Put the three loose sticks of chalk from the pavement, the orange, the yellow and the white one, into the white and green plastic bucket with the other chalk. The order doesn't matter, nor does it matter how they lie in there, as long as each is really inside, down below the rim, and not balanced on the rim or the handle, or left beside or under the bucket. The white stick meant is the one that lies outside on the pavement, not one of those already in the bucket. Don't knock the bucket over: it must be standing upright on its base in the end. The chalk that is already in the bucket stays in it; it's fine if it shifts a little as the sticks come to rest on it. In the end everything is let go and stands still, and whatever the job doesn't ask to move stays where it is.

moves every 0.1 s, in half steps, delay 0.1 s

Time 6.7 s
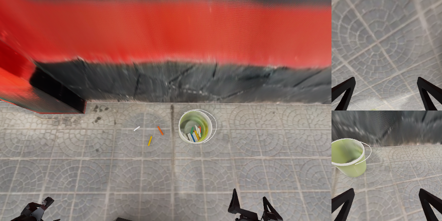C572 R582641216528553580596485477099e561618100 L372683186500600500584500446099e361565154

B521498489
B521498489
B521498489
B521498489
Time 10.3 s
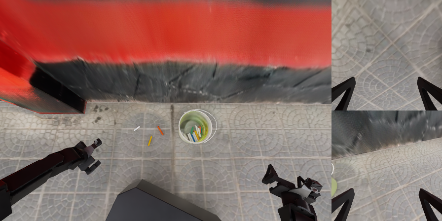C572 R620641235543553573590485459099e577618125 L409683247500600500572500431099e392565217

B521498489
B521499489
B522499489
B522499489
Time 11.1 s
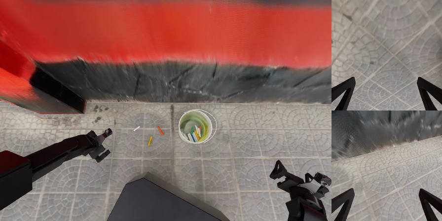C572 R629641238546553571588485455099e581618130 L419683259500600500569500428099e400565231

B521499490
B521499490
B521499489
B521499489
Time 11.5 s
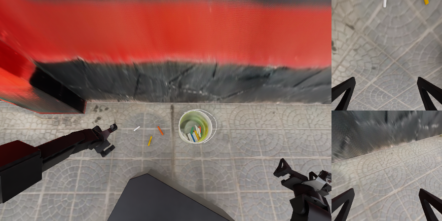C572 R634641239547553570587485453099e584618133 L424683265500600500568500426099e405565237

B521499489
B521498489
B522498489
B522498489
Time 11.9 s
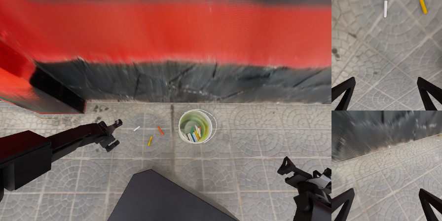C572 R639641241549553569586485451099e586618136 L430683272500600500566500425099e410565244

B522499489
B521499489
B521499489
B521499489
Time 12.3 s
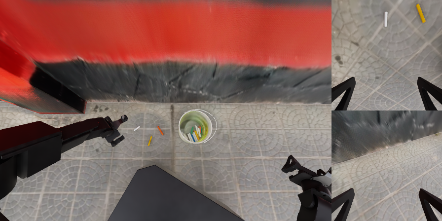C572 R644641242551553568585485449099e589618138 L435683278500600500564500423099e415565251

B521499489
B521499489
B521499489
B521499489
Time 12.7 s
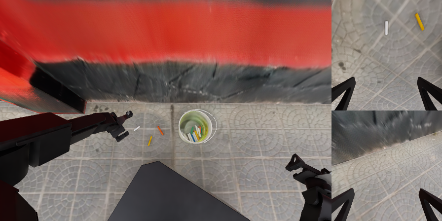C572 R648641243552553567583485447099e591618140 L440683283500600500563500422099e419565256

B521499489
B521499489
B521498489
B517499493
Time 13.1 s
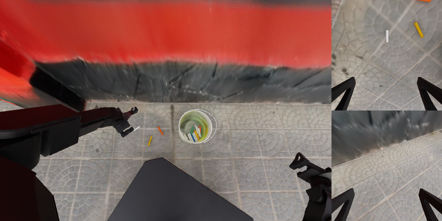C572 R653641244554553566582485445099e593618143 L446683289500600500561500420099e424565262

B512499496
B507499498
hold
hold
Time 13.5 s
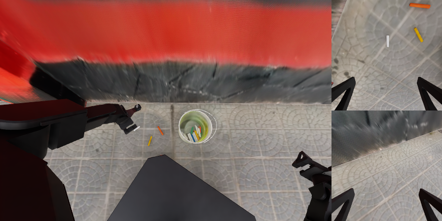C572 R655641245554553565582485444099e594618144 L449683292500600500560500420099e427565265

hold
R500514500e500514500 L500514500e500514500
R500528500e500528500 L500528500e500528500
R500542500e500542500 L500542500e500542500
R498554501e500552500 L502552499e500552500
R498562501e500562500 L500562500e500562500
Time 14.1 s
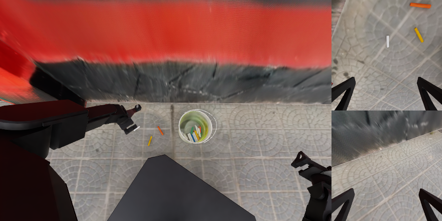C572 R655642245554553565582485444099e595619144 L449684292500600500560500420099e427566265

R500570500e500570500 L500568500e500570500
R500576500e500576500 L497574502e498574501
R502584496e502584499 L498580501e498580501
R501590497e502592499 L506586491e499584503
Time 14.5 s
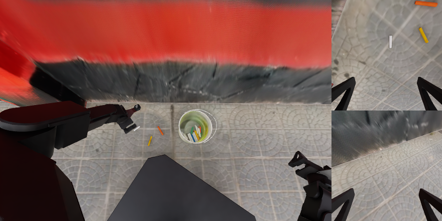C572 R656646245555552566582485444099e594623144 L447689293499600501560501420099e427571265

R498590497e503600501 L506586491e496584505
R494590499e503608498 L501582494e490582507
R494588499e506614498 L498582497e487582509
R497588499e508622497 L500584493e483582511
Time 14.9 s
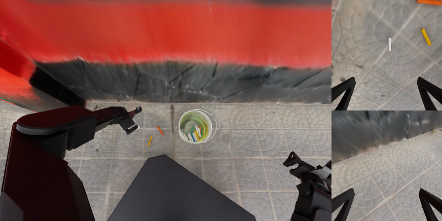C572 R656652245555552566582485444099e594626144 L448695293500600500560501420099e429577264

R497590499e508630497 L501584494e482582512
R496576498e508624495 L503570493e477568515
R496560501e510618493 L501556494e473554517
R497560502e513624494 L501558494e470558517
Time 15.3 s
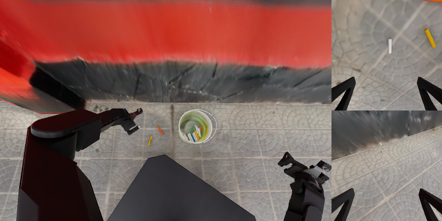C572 R656659245555553565582484444099e593629145 L448701293499600501560501420099e430584264

R497554502e512618492 L505552497e471554519
R497564502e513626494 L499562496e471562519
R497556502e512620492 L498556497e471554519
R497564502e513628494 L498562497e470562517
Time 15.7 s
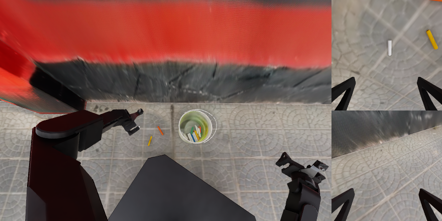C572 R656663245555553565582484444099e593632145 L448705293500600500560500420099e430587264

R497558502e513622494 L498556497e470556517
R496554501e512616492 L497550495e471550519
R497548502e512612492 L498548494e471546519
R497544502e513608494 L506544494e473544517
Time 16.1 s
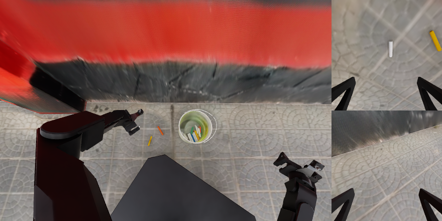C572 R656666244554554565582484444099e593635145 L449708292500600500560500420099e430590264

R498540504e513604494 L501542497e473542517
R498536504e513600494 L494538502e472538516
R499538503e513596494 L488538503e474538515
R499538503e513592494 L490538507e477538515
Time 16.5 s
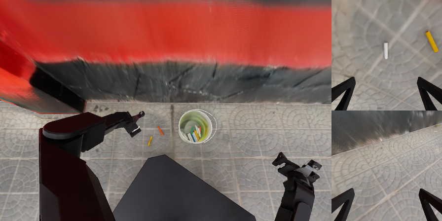C572 R656667245554554565582484444099e593638145 L450709291501600500560499420099e430592264

R499538503e513588494 L493538504e478538514
R497538502e511586495 L495536508e480538513
R498538504e509582496 L495536508e482536512
R498538504e509578496 L495536508e484536513
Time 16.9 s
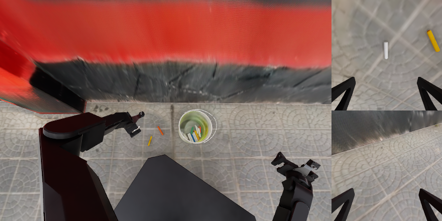C572 R656668245554553565582484444099e593641145 L449711291501600500560499420099e429593264

R498540504e509574496 L495536508e486538511
R497538502e508570495 L497536507e487538509
R498538501e508566495 L495536508e488538508
R503538501e508562495 L494536506e490538507
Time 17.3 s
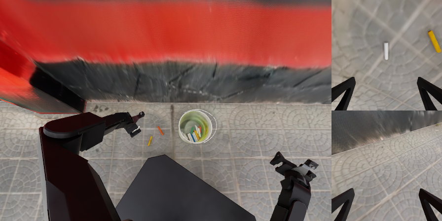C572 R655669245554554565582485444099e593644145 L449712291500600500560499420099e428594265

R503538501e509558496 L495536508e492536505
R503538498e508554495 L494536506e493536504
R502536499e507550496 L494536506e495538503
R502536499e507546496 L494536506e497538502
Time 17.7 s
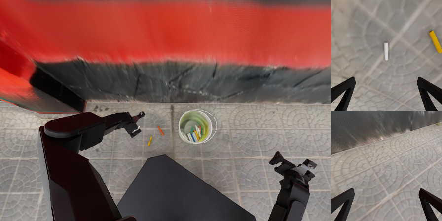C572 R655670245554554565582485444099e594647145 L449713291501600500560499420099e427595265

R503538501e505542497 L494536506e497536502
R504532499e505536497 L497530507e498532501
R503528498e505530497 L495524508e498526501
R503522498e505524497 L497518507e498520501
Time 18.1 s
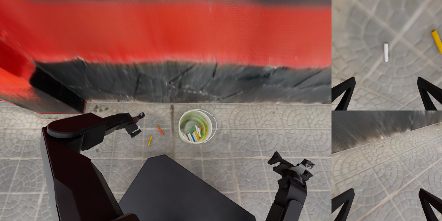C572 R655673245554553565582485444099e594650145 L449715291500600499560499420099e427597265

R503516498e505518497 L495512508e498514501
R503510498e505512497 L495506508e498508501
R503506498 L494502506
R502504496 L495500503
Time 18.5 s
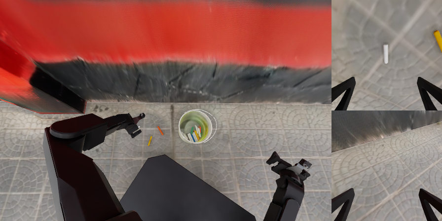C572 R655675245554553565582485444099e594652145 L449717291500600499560499420099e427599265

R502504496 L495500503
R503504498 L495500503
R503502498 L495500503
R502504496 L495500503
R503502498 L497500502
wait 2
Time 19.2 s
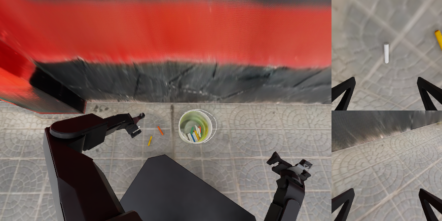C572 R655675245554553565582485444099e594652144 L449717291500600499560499420099e427599265

hold
hold
L507514503501500502460
L517528504500498500460
L517554504500498500460
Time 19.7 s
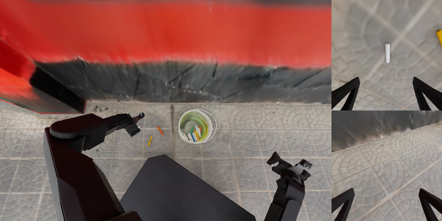C572 R655675245554553565582485444099e594652144 L447718293498600501561502421065e429602265

L527576497499498498479
L524566494497500499495
L511540498
L499516506
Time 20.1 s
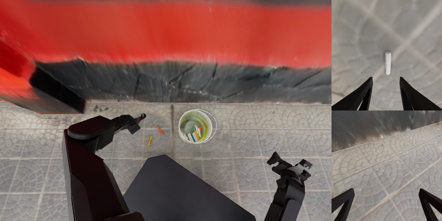C572 R655675245554553565582485444099e594652144 L450727292499600499562500421043e434608265

L501508504
L508506497
L511506495
L511506495
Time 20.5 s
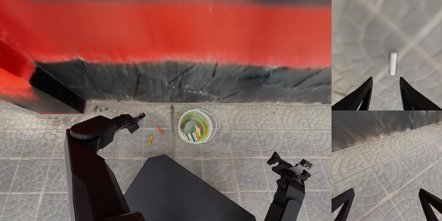C572 R655675245554553565582485444099e594652144 L448728294498600500562502422043e435609265

L511506495
L512506497
L512506497
L512506497
L507506496
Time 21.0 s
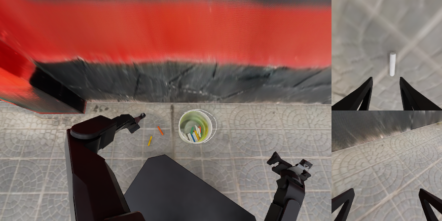C572 R655675245554553565582485444099e594652144 L449728294498600500562501421043e435609266

hold
hold
hold
L499508498
L499514498
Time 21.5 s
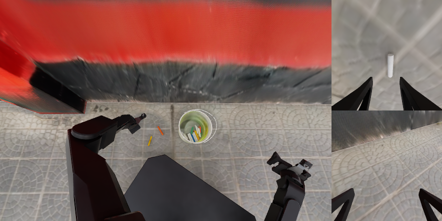C572 R655675245554553565582485444099e594652144 L449729293498600500562501421043e436610265

L502524496501500502500
L505528497
L505528497
L503524501500502500500
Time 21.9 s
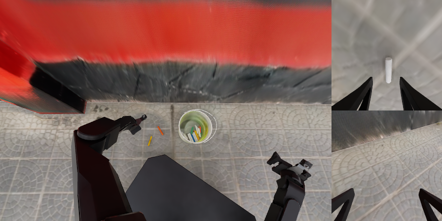C572 R655675245554553565582485444099e594652144 L450734292499600500561501421043e439614265

L498518504
L496514505
L499510503
L503510501
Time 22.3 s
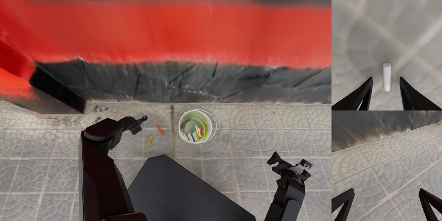C572 R655675245554553565582485444099e594652144 L450736292498600500560501420043e442616265

L503506501502500499460
L503504501502500499460
L498500501503498501471
L498500497498498501491
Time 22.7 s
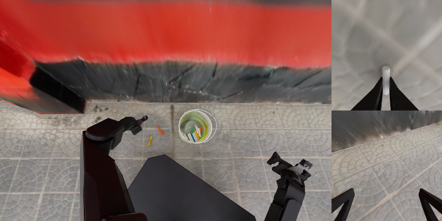C572 R655675245554553565582485444099e594652144 L451737293499600501560501420008e442617265

L498500497500498500493
L496500498500498500493
L498500497500498500493
L498484494499498498493
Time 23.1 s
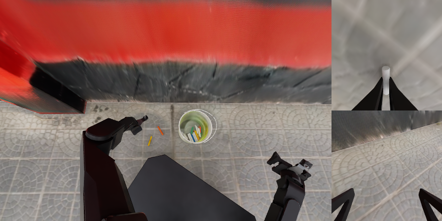C572 R655675245554553565582485444099e594652144 L451737293499600501560502420008e441616265

L501466490498498497493
L515428486497502492493
L497394495499502496493
L513362506502506496493
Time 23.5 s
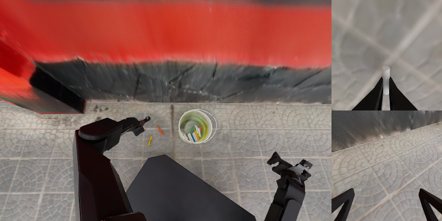C572 R655675245554553565582485444099e594652144 L455730290500600500559500419008e437611265

L542350506501508494493
L577356493506510491493
L587362494514510496493
L599376488522510497493
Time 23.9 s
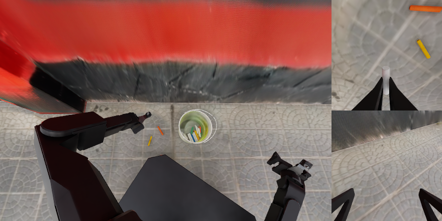C572 R656675245554553565582485444099e594652144 L462702291497600505556505418008e425592266

L607390488531512496493
L627416475525514491493
L638432470518512488493
L639450476515512486493
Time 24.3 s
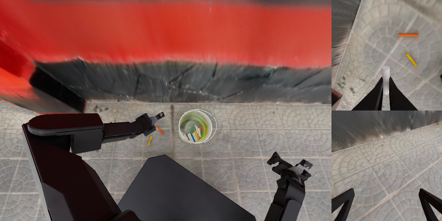C572 R656675245554553565582485444099e594652144 L480684291496596527552525418008e425591267

L654464469508514483493
L648470478506510484493
L642474484504510483493
L642486487502510484493
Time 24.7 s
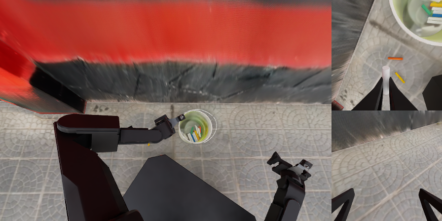C572 R656675245554553565582485444099e594652144 L506679288507595532549525416008e434600270

L639492490500508486493
L623498491498506489493
L608500494497504492493
L572502496497502495493
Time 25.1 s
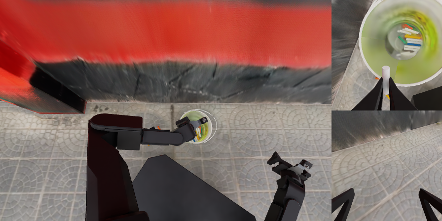C572 R656675245554553565582485444099e594652144 L533677286517594531545520413008e450611274

L548502497
L514502500
L504502502
hold
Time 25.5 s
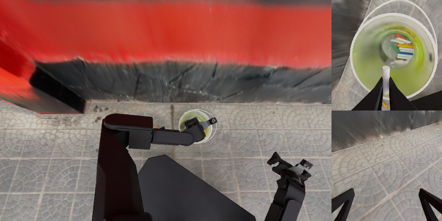C572 R656675245554553565582485444099e594652144 L541677285519594529545518412008e458614275

L497502502
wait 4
L496512505498500501493
L494522506495500503493
L492544505491498508493
L493560504487496509493
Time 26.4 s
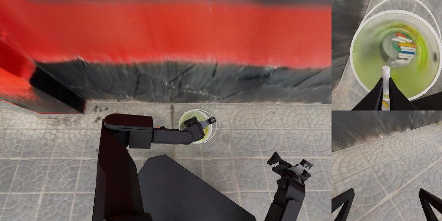C572 R656675245554553565582485444099e594652144 L540680286517594528544518412008e458614275

L499570503483498511493
L498570501483498511493
L499572503487496509493
L499570503488498508493
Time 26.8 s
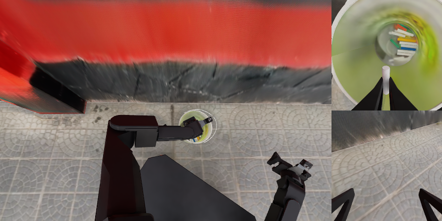C572 R656675245554553565582485444099e594652144 L540693287511598519544513411008e463617274

L499574498487498509493
L497572499489496509493
L496572498489496509493
L496572493487498509493
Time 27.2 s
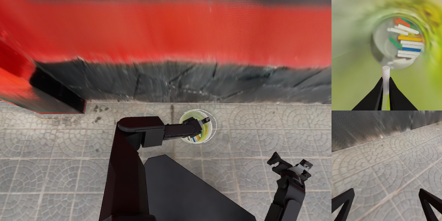C572 R656675245554553565582485444099e594652144 L540704288506599514543510410008e469621273

L490574488485498510493
L485574484485496510493
L484570487486496512493
L487566492488496510493
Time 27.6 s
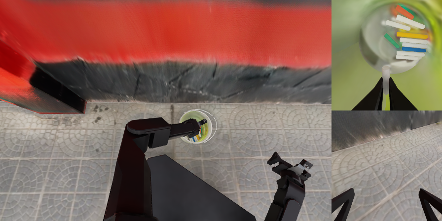C572 R656675245554553565582485444099e594652144 L539717287500600505543504410008e476624272

L493562490487496509493
L493560486487498509493
L500544488492498505493
L506526491494498502493
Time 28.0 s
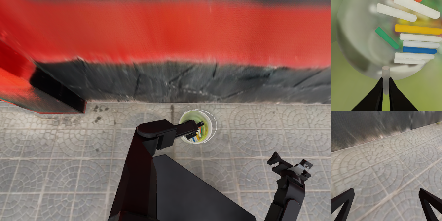C572 R656675245554553565582485444099e594652144 L537729284494600497543500410008e484628269

L507510493496498498536
L507504496499498498536
L507500496499498498528
L506502494498500497508
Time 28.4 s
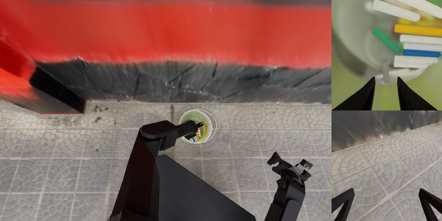C572 R656675245554553565582485444099e594652144 L537731284494600496543499410038e487628268

L507500493
L506500494
L504502495
L502502496
